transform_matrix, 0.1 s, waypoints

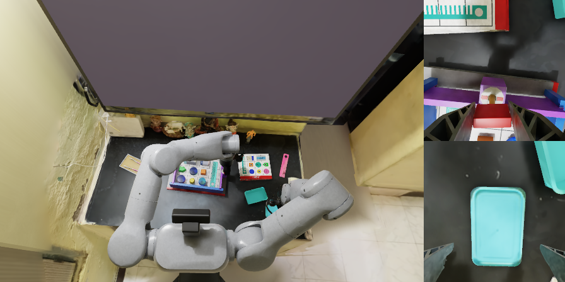R 201 -396 61, 0 0 -100, 100 -7 0, 81. L 393 -131 109, -1 -4 -100, -100 -3 1, 31. Camera -88 -43 1285, 48 -2 -88, 1 -100 2
right matrix: 0.072 0.997 -0.001 0.201 0.997 -0.072 0.003 -0.396 0.003 -0.002 -1.000 0.061; gripper: 0.081
left matrix: 0.031 -0.999 -0.010 0.393 -0.999 -0.031 -0.039 -0.131 0.039 0.012 -0.999 0.109; gripper: 0.031

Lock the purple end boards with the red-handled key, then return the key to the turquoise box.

right matrix: 0.072 0.997 -0.001 0.200 0.997 -0.072 0.003 -0.396 0.003 -0.002 -1.000 0.061; gripper: 0.082
left matrix: -0.113 -0.994 -0.008 0.393 -0.993 0.113 -0.027 -0.129 0.028 0.005 -1.000 0.110; gripper: 0.019
